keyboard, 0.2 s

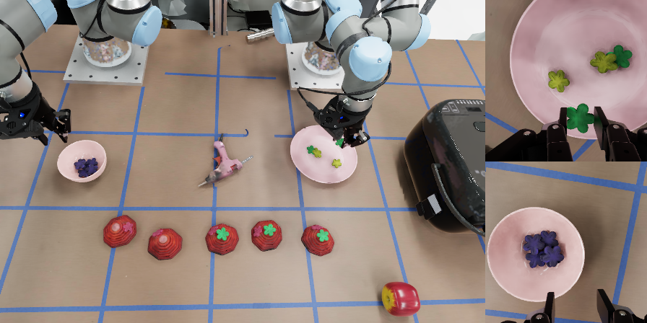R -420 681 431, 0 100 0, -98 0 -20, 43. L 325 714 481, 15 99 2, -58 7 81, 29. Camera 802, 6 87 49, 100 -7 0

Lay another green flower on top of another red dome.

L> a5 r3 s12 x29
